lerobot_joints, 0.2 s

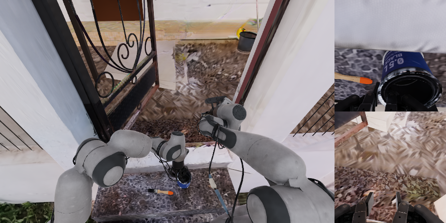R joints 18 -18 -21 -142 13 168 -25, 599 -342 392, 68 10 -72, 14 -99 0, 44. L joints -21 31 -28 -114 -4 128 -49, 313 -136 79, -37 -2 -93, 6 -100 0, 17. Camera -83 -32 1122, 70 -5 -71, -6 -100 0
{"right_j1.pos": 17.9, "right_j2.pos": -17.8, "right_j3.pos": -20.9, "right_j4.pos": -142.3, "right_j5.pos": 12.5, "right_j6.pos": 168.0, "right_j7.pos": -24.5, "right_grip.pos": 50, "left_j1.pos": -21.4, "left_j2.pos": 31.1, "left_j3.pos": -28.2, "left_j4.pos": -114.1, "left_j5.pos": -3.7, "left_j6.pos": 127.7, "left_j7.pos": -49.2, "left_grip.pos": 19}

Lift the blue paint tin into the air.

{"right_j1.pos": 17.9, "right_j2.pos": -17.8, "right_j3.pos": -20.9, "right_j4.pos": -142.3, "right_j5.pos": 12.5, "right_j6.pos": 168.0, "right_j7.pos": -24.5, "right_grip.pos": 49, "left_j1.pos": -20.4, "left_j2.pos": 27.3, "left_j3.pos": -29.3, "left_j4.pos": -113.9, "left_j5.pos": -5.1, "left_j6.pos": 124.0, "left_j7.pos": -49.2, "left_grip.pos": 0}
